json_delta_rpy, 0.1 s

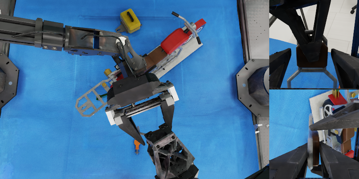R -168 -55 230, 46 31 -83, 74 39 55, 9. L -155 -56 231, -86 -39 -32, -35 92 -16, 54. Camera -141 5 675, 19 -3 -98, 1 -100 4

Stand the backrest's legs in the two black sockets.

{"right": {"grip": 0.00}, "left": {"position": {"x": 2.6, "y": 0.9, "z": -0.5}, "rotation": {"roll": 0.0, "pitch": -0.3, "yaw": 0.0}, "grip": 0.86}}
